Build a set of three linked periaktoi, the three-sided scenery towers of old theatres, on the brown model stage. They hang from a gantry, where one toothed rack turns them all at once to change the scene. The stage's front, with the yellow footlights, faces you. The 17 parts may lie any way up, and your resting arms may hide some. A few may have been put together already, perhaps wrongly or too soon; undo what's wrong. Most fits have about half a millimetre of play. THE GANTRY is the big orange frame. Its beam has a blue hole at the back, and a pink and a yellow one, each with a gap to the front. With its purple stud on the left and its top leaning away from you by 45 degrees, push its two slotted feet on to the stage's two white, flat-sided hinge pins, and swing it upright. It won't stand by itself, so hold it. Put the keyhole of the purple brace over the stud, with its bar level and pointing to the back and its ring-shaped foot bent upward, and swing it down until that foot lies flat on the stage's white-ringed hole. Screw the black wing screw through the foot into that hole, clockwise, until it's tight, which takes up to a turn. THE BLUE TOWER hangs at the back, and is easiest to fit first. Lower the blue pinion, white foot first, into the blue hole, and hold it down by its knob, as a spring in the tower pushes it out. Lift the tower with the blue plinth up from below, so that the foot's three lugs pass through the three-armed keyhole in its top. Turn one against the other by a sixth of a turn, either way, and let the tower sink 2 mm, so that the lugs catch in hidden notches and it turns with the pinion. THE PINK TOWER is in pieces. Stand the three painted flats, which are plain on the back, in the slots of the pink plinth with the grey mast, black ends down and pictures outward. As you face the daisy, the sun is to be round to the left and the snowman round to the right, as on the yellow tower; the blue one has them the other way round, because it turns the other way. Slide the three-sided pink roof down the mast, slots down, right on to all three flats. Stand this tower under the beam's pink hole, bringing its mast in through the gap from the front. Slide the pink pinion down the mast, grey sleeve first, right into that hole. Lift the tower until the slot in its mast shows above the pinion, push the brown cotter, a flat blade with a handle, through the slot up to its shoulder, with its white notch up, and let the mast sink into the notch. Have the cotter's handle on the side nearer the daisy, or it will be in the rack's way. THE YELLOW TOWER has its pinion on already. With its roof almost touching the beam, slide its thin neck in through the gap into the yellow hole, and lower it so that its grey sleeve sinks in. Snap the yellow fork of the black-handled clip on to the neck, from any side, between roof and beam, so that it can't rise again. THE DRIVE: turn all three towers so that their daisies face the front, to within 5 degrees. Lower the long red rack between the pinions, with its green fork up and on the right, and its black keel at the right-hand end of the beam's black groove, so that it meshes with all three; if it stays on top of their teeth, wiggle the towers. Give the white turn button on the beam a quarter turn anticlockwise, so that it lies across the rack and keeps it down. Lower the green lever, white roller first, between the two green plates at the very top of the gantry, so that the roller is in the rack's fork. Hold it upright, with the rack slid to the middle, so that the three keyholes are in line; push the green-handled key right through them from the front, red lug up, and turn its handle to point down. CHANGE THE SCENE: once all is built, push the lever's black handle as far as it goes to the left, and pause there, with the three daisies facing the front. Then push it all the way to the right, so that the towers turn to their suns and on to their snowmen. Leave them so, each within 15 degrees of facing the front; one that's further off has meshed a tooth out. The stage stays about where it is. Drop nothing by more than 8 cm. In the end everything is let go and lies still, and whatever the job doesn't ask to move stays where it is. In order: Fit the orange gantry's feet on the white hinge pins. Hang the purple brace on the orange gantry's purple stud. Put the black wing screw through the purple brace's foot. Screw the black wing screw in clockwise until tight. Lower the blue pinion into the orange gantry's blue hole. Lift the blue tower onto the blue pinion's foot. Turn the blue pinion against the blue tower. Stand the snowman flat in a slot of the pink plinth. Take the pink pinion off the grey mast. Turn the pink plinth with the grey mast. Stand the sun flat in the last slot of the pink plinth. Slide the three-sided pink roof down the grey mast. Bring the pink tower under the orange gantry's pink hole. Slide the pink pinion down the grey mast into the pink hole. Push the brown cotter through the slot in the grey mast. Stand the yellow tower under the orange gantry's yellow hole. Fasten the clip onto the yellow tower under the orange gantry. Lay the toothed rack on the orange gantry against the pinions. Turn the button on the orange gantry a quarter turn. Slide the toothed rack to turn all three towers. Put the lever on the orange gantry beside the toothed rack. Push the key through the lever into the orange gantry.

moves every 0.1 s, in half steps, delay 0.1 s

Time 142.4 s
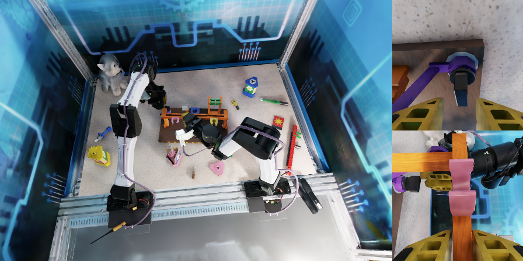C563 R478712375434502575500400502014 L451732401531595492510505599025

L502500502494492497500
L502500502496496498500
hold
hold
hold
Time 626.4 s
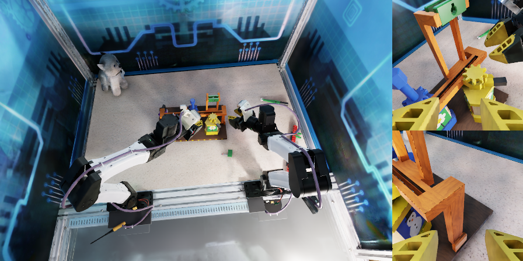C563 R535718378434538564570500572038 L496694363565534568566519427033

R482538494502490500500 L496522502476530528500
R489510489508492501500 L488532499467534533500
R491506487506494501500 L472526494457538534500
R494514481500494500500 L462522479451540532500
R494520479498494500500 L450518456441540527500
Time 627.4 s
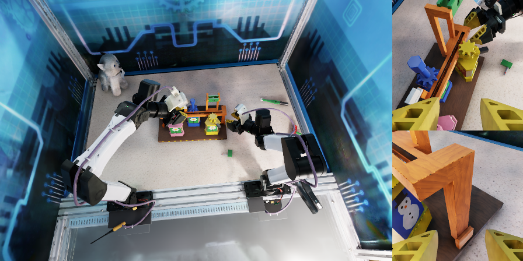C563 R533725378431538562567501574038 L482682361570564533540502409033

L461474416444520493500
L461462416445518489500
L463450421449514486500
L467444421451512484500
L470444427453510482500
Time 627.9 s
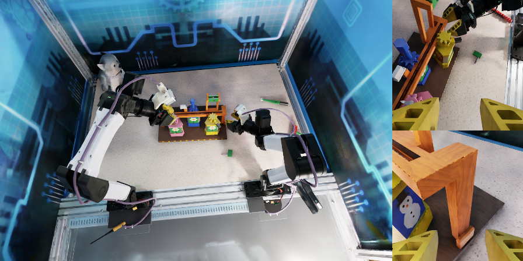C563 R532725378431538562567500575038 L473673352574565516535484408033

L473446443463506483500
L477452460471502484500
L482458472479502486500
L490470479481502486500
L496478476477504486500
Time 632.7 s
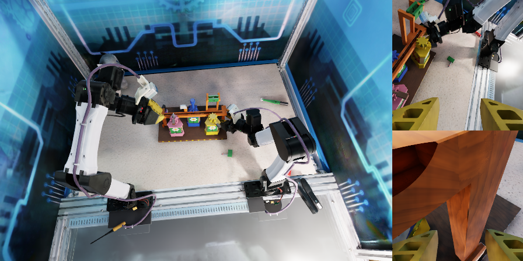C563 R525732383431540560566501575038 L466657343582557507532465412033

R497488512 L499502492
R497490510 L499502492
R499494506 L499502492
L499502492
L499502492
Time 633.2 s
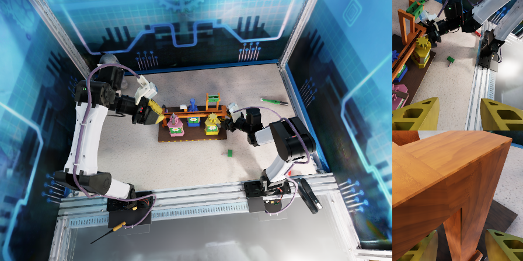C563 R525730384430538561566500575038 L466657343582557507532465412033

L499502492
L499502492
L499502492
R500500500500500500493 L499502492
R500500500500500500493 L501502492
R500500500500500500486 L501502492
R500500500500500500486 L499502492
R500500500500500500486 L499502494
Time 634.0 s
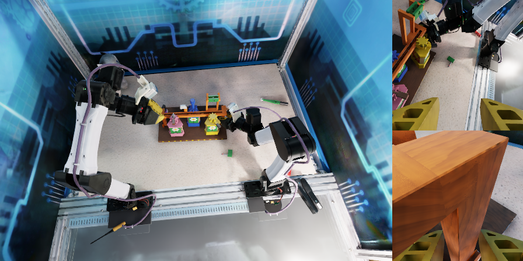C563 R525730384431538562567500575026 L466657343582557507532465412033

R498500498500498500486 L499502494
R498500498500498500493 L499502492
R498500498500498500493 L499502492
R498500498500498500493 L499502492
L499502492
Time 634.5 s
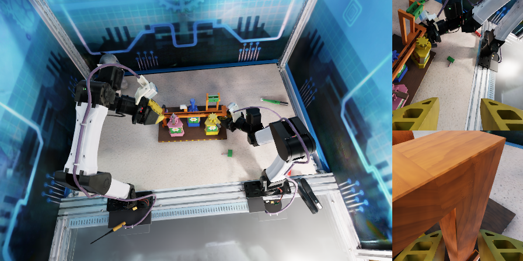C563 R525730385431538562567500574025 L466657343582557507532465412033

L499502492
L499502492
L499502492
L499502492
L499502492
L499502492
L499502492
L499502492
L499502492
L499502492
L499502492
R502500498500502500490 L499502492
R504498498 L501502492
R506498495500504500490 L501502492
R507498493 L499502492
R509498491500506500490 L499502494
R509498487500508500490 L499502494
R511498485500508500490 L499502492
R513498483500510500490 L499502494
R514500481500510500490 L499502492
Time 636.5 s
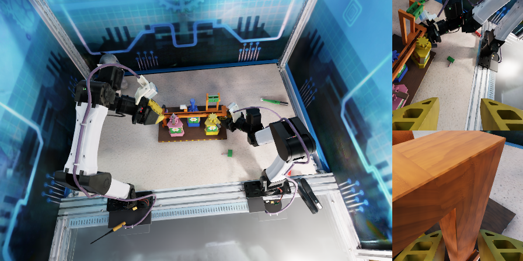C563 R525730384431538562567500574025 L466657343582557507532465412033

R516500479500510500490 L499502492
R516500477500510500490 L499502492
R516500477500510500490 L499502492
R518500477498512500490 L499502492
R518500477498510500490 L499502492
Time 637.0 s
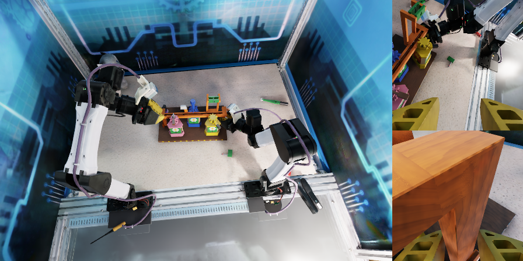C563 R526730383432538563568500573025 L466657343582557507532465412033

R518502477498510500490 L499502492
R518502477500510500490 L499502492
R518502475500510500490 L499502492
R518502475498510500490 L499502492
R518502475498510500490 L499502492
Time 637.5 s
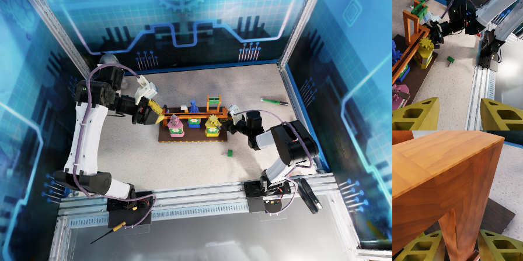C563 R526730381434538565570500572025 L466657343582557507532465412033

R518502475498510500490 L499502492
R516502477498508500490 L499502492
R516502481498508500490 L501502492
R513502483498506500490 L501502492
R513502483498506500490 L499502494
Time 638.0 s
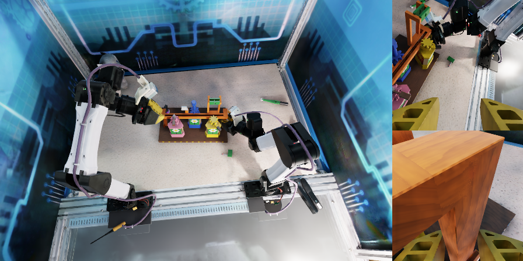C563 R527730380435538566571500570025 L466657343582557507532465412033

R513502483498506500490 L499502494
R513502483498506500490 L499502494
R513502483500506500490 L499502492
R513502483500506500490 L499502494
R513502483498506500490 L499502492
R513502483498506500490 L499502492
R513502483498506500490 L499502492
R511502487 L499502492
R509502491 L499502492
R509502491 L499502492
R509502491 L499502492
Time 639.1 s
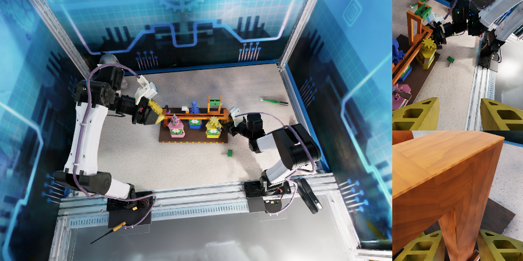C563 R527730379436538566572500570025 L466657343582557507532465412033

R509502493 L499502492
R506502495 L499502492
R507502493 L499502492
R505502492 L499502492
R507502493 L499502492
R506502495 L499502492
R506502495 L499502492
R505502492 L499502492
R505502492 L499502492
R505502492 L501502492
R506502495 L501502492
R504502496 L499502492
R502500498500500500490 L499504494
R500500500 L499502494
R498498502 L499502492
R496498502 L499504494
L499504492494500499500
L499504492
L499504492
L499504492
L501504492
L501504492
L501504492
L499504492
L499504492
L501504492
L499504492
L499504494
L499502494
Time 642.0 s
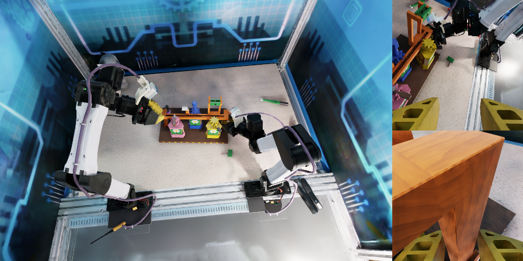C563 R527730379436538567572500569025 L466657343582557506531464412033

L499502494
R500498502500500500517 L499502494
R500498502500498500517 L499502494
R500498502502500500512 L499502494
R506500503 L499502494
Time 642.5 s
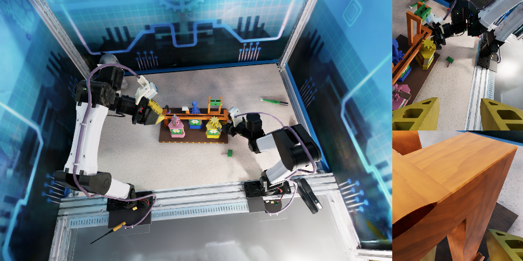C563 R526730379436538566572500570040 L466657343582556506531464412033

R506500501 L499502494
R506500501 L499502494
R516506481494498499500 L499502494
R521510466490494497500 L499502494
R521514462488494497500 L499502494
R527514460490496497500 L499502494
R532514459492498497500 L499502494
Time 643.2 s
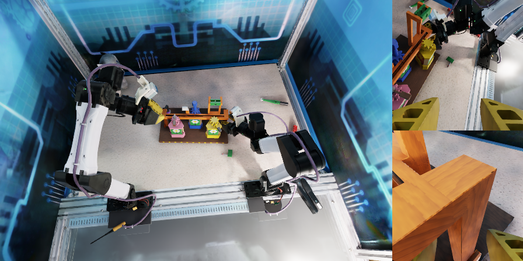C563 R528727377434537566571501571040 L466657343582556506531464412033

R539502461496502498500 L499502494
R539494463500502498500 L499502494
R526504472 L499502494
R514522475492498495500 L499502494
R506534478488498495500 L499502494
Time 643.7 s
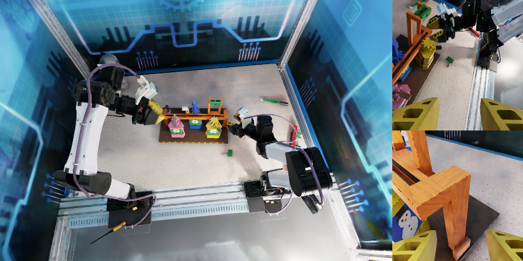C563 R534721374435533569572498569040 L466657343582556506531464412033

R506534480488498495500 L499502494
R505530484492498495500 L499502494
R505526484492498497500 L499502494
R505520488494500497500 L499502494
R503514492 L499502494
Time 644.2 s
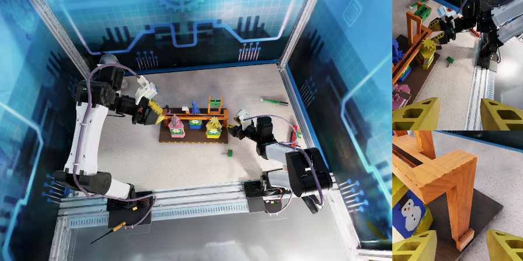C563 R534724372435537567572500570040 L466657343582556506531464412033

R500506498 L499502494
L499502494
L499502494
L499502494
L499502494
R518514481486502497500 L499502494
R537528461471504491500 L499502492
R540530457471504491500 L499502492
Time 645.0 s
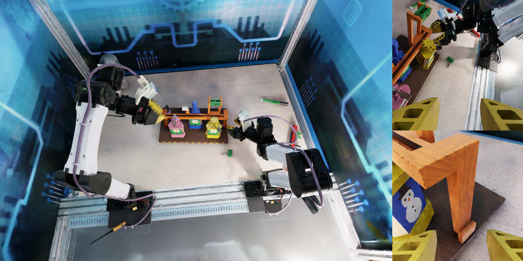C563 R536726370437540566573502569040 L466657343582556506531464412033

R551520472467512491500 L499502492
R561512491463522491500 L499502492
R550498502473518492500 L499502492
R555490509477522490500 L499502492
R566502506473528488500 L499502492
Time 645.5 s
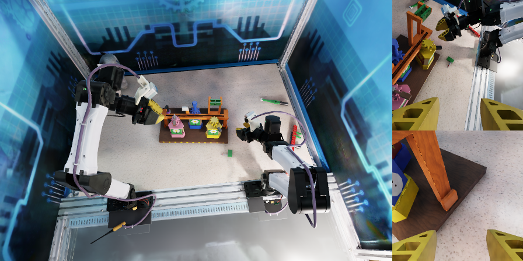C563 R546728367446554564580509560040 L466657343582556506531464412033

R582506505469534485509 L499502492
R586506503467536485509 L499502492
R585510495465536483505 L499502492
R583516487461536485500 L499502492
R582522479457534484500 L499502492
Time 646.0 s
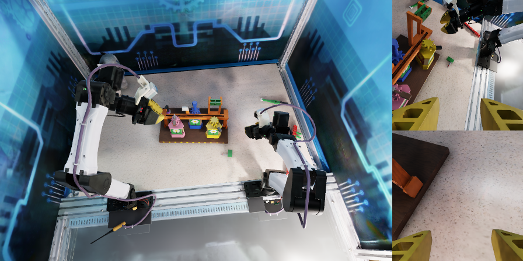C563 R560729368463568563591512540049 L466657343582556506531464412033

R585524473453534484500 L499502492
R581522465453534486500 L499502492
R580520459451532486500 L499502492
R576518450451532486500 L499502492
R575516446449530488500 L499502492
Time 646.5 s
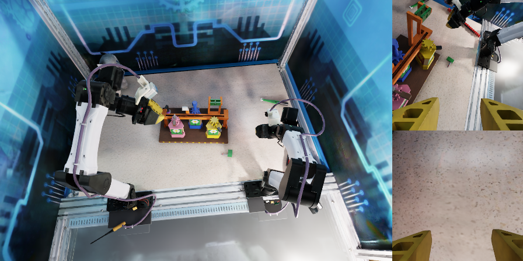C563 R575732364480585549598513517049 L466657343582556506531464412033

R572512438447528487500 L499502492
R568508432445528489500 L499502492
R565504425445526491500 L499502492
R561500419443524491500 L499502492
R558494413442522493500 L499502494
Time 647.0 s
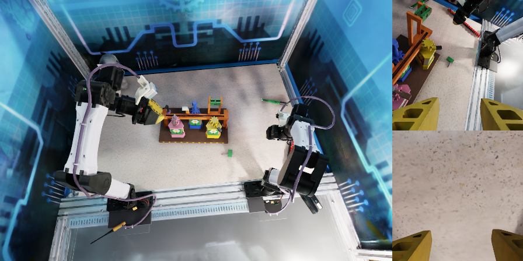C563 R588733356491596527599510495049 L466657343582556506531464412033

R554490408440522495500 L499502494
R550488408440520497500 L499502492
R548486408440518499500 L501502492
R543488415446516499500 L499502492
R541490423450516502500 L499502492
